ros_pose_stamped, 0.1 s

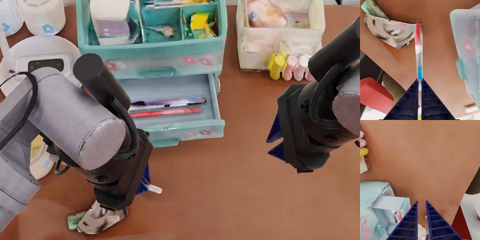R 426 -142 145, 17 17 -97, -98 1 -17, 17. L 402 66 96, 3 -21 -98, 90 -43 11, 7. Camera 143 38 859, 43 -5 -90, -11 -99 0
right_pose: {position: {x: 0.4262, y: -0.1418, z: 0.1452}, orientation: {x: -0.703, y: 0.700, z: -0.001, w: 0.123}}
right_gripper: {position: 0.0165}
left_pose: {position: {x: 0.4016, y: 0.0661, z: 0.0963}, orientation: {x: 0.844, y: 0.527, z: -0.044, w: 0.095}}
left_gripper: {position: 0.0073}

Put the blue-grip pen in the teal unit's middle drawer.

right_pose: {position: {x: 0.4262, y: -0.1416, z: 0.1451}, orientation: {x: -0.703, y: 0.700, z: -0.001, w: 0.123}}
right_gripper: {position: 0.0157}
left_pose: {position: {x: 0.4342, y: 0.0333, z: 0.1356}, orientation: {x: 0.800, y: 0.579, z: -0.004, w: 0.155}}
left_gripper: {position: 0.0000}
